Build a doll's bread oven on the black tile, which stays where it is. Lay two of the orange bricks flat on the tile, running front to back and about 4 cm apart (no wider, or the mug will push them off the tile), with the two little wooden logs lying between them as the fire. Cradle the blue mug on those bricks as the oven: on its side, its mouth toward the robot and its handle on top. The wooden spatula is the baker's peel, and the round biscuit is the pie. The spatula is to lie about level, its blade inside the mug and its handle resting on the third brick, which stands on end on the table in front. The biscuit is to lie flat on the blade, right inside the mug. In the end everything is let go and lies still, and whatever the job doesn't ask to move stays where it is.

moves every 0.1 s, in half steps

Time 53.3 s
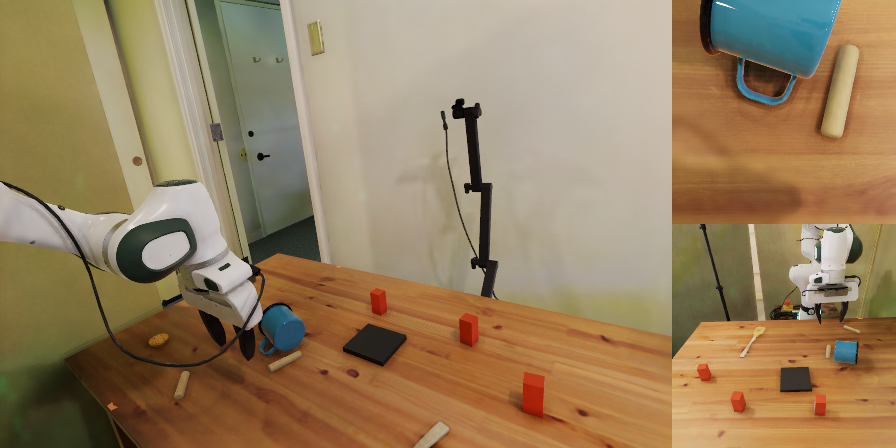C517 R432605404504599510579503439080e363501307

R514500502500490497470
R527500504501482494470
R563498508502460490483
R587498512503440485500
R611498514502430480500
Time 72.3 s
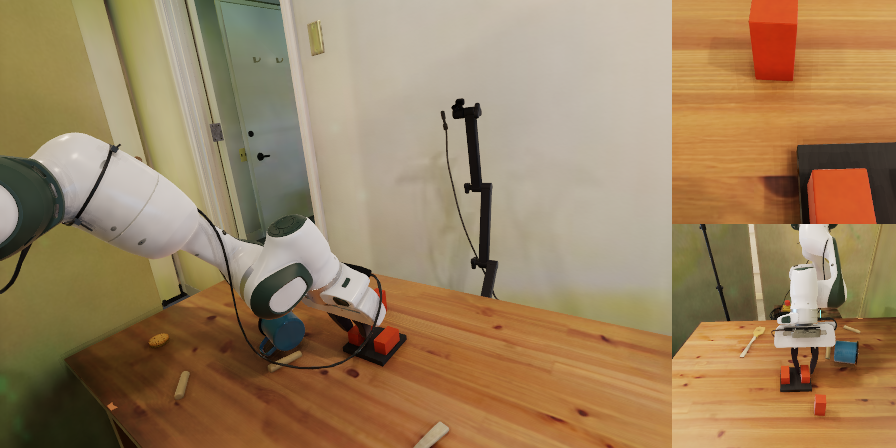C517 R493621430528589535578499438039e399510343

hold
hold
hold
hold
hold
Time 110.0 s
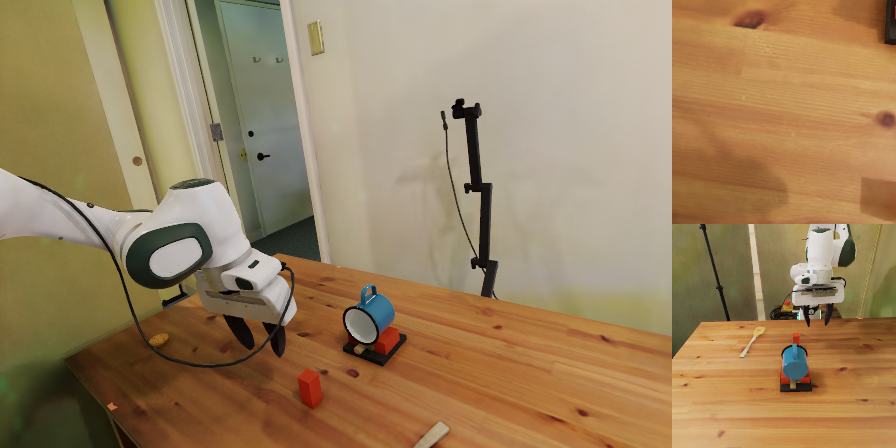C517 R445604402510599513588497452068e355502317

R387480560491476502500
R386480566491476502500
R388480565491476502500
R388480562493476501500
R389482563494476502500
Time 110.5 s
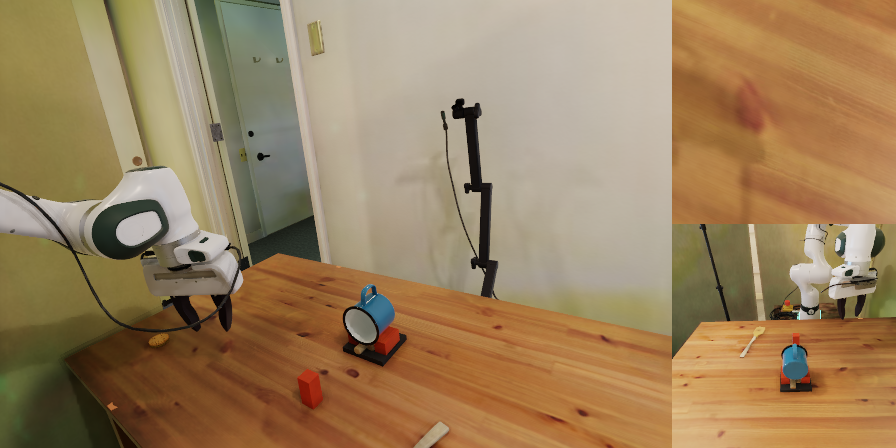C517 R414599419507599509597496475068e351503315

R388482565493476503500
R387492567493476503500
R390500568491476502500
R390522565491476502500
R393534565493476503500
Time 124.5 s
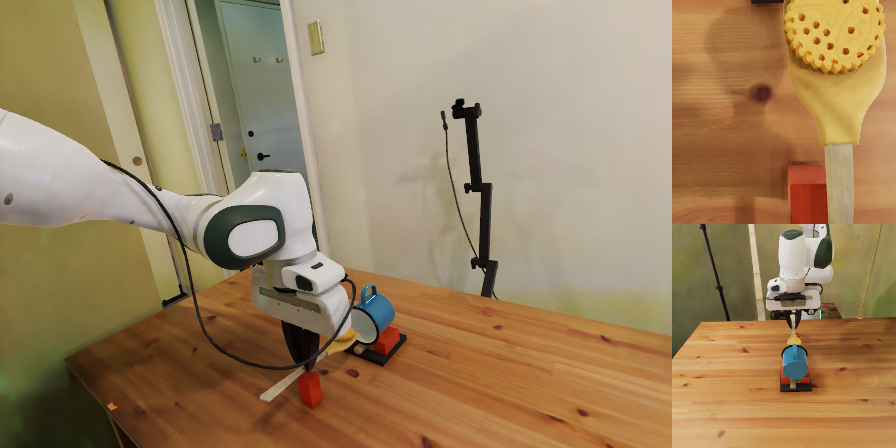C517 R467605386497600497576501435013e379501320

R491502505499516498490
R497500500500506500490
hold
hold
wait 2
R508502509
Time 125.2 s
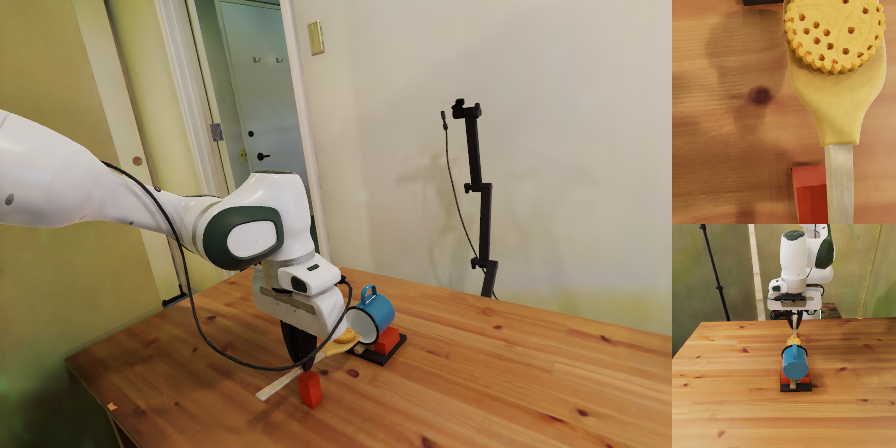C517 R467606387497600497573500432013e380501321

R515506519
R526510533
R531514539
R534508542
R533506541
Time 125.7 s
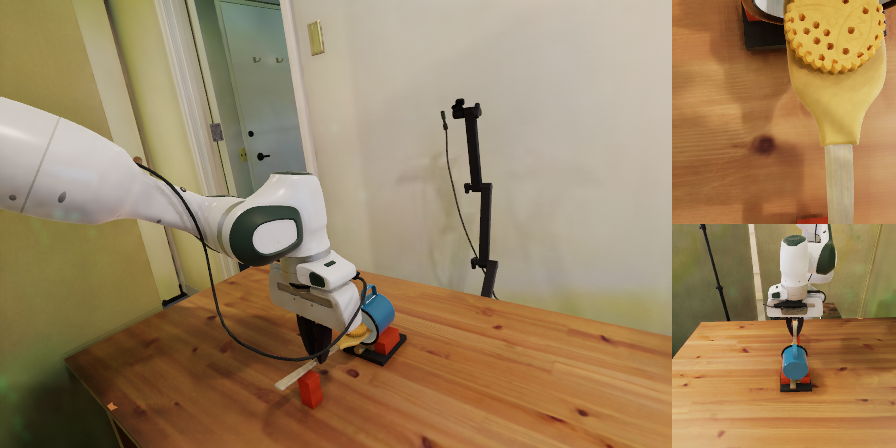C517 R474608395497600498573500432013e387503327

R533502541
R533504541
R529508536
R524514530
R510516515
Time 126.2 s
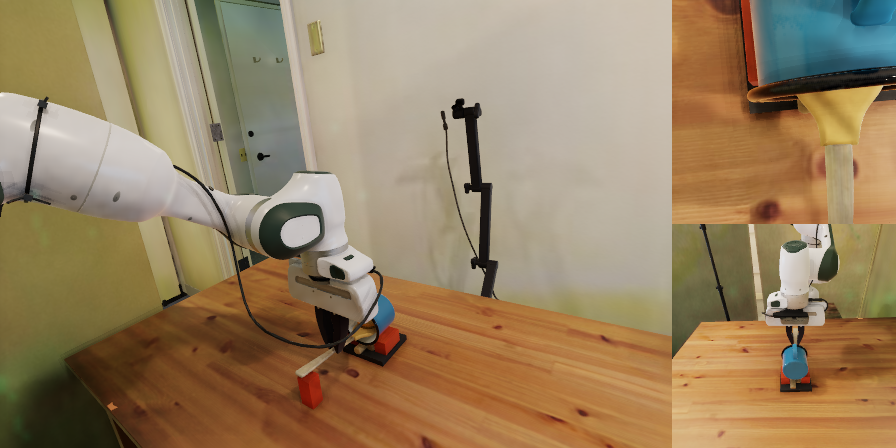C517 R481611403497600497573500432013e395506334

R503516507
R500508500
hold
hold
hold
R500500500498502501514
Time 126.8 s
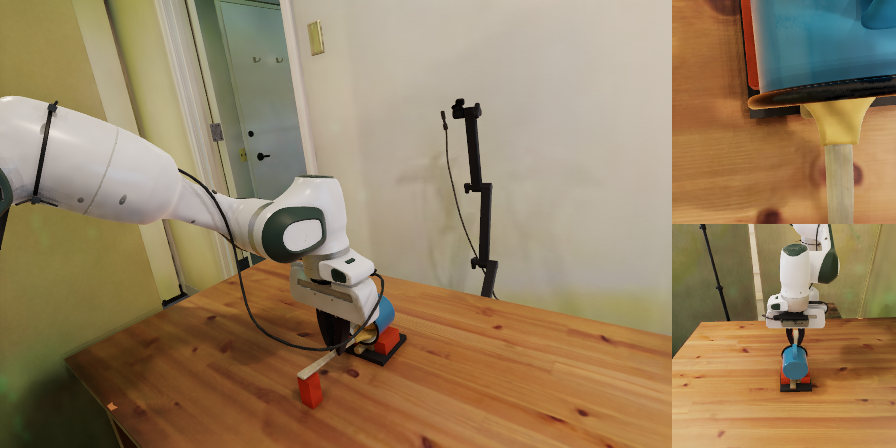C517 R481612404497600497573500432014e396507334

R500500500498500501513
R500500500500500500509
hold
hold
hold
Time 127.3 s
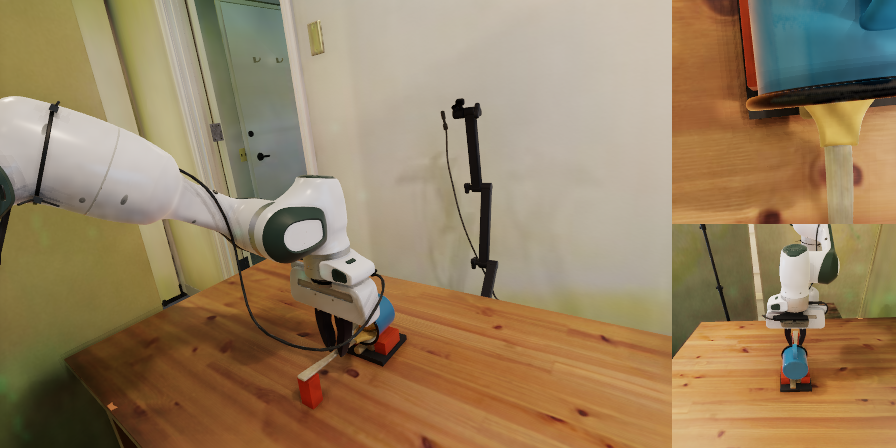C517 R481612404497600497573500432024e396506334

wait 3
R500486500
R500472500
R497436497498500501540
R495414494498500501540
R484398480498500501540
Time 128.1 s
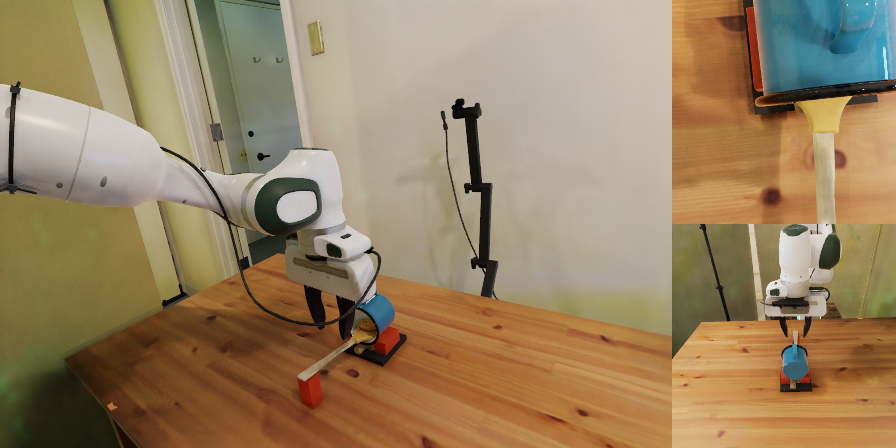C517 R480598403497600497573500431063e392505331

R475400466500500500522
R475418466500498500510
R480434472
R489464483
R495478491
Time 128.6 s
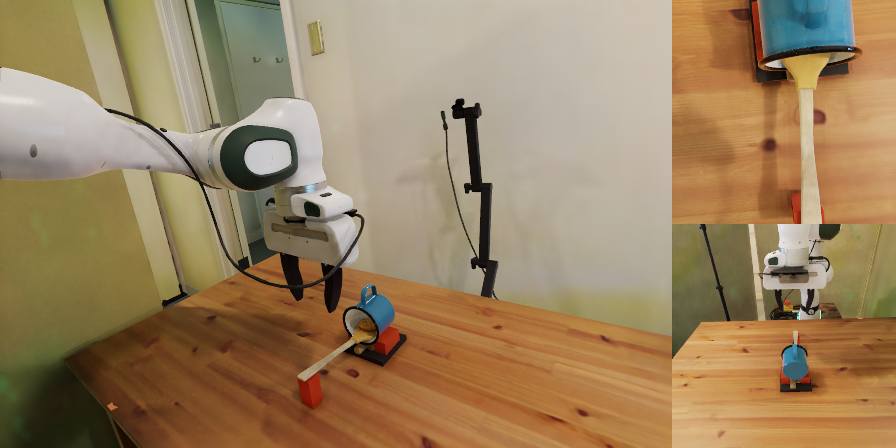C517 R475580396497600497573500432078e384502324

R499492496
hold
hold
hold
hold
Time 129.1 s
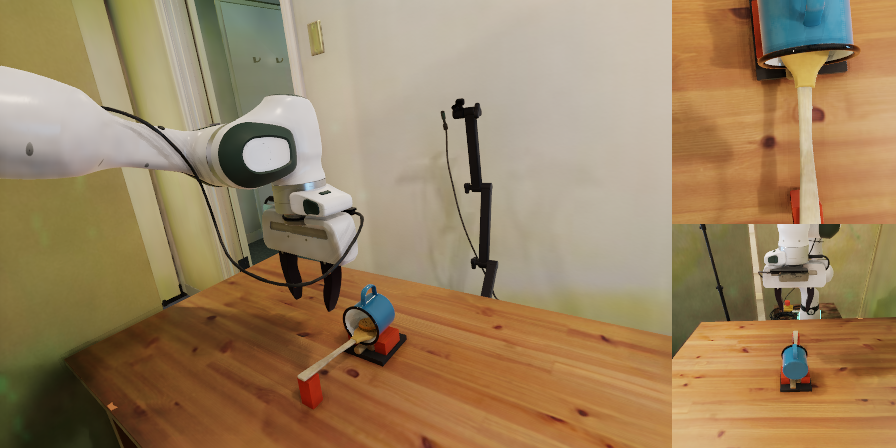C517 R475580396497600497573500432078e383502324

hold
hold
hold
hold
hold
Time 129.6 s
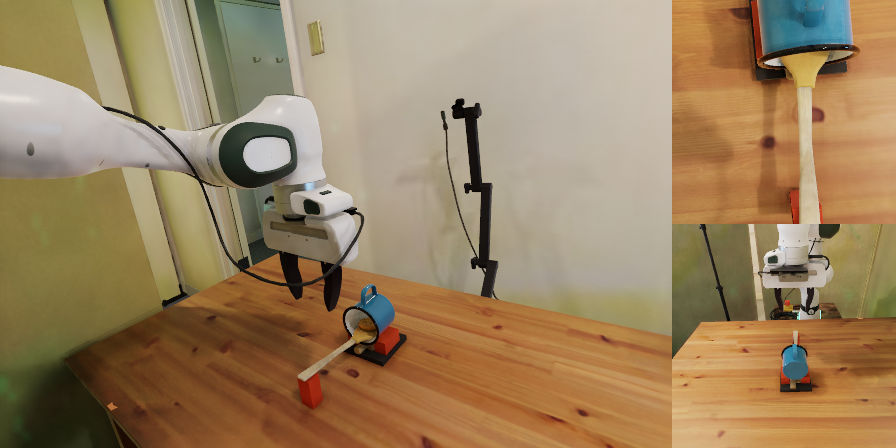C517 R475580396497600497573500432078e383502324

hold
hold
hold
hold
hold
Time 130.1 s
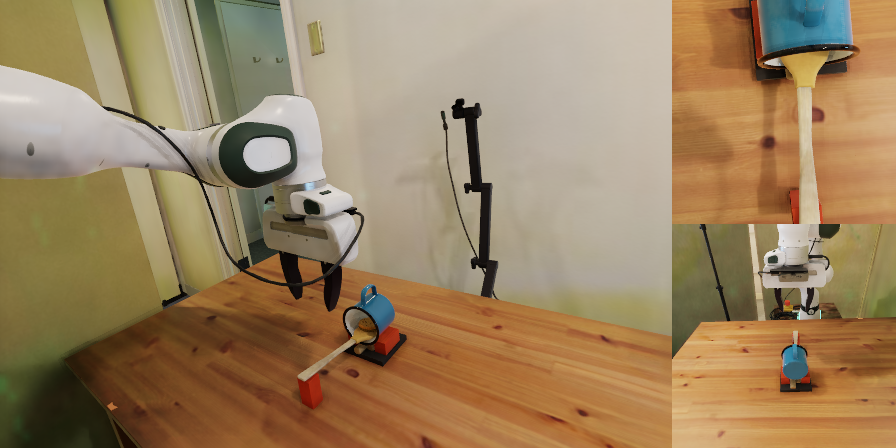C517 R475580396497600497573500432078e383502324

done
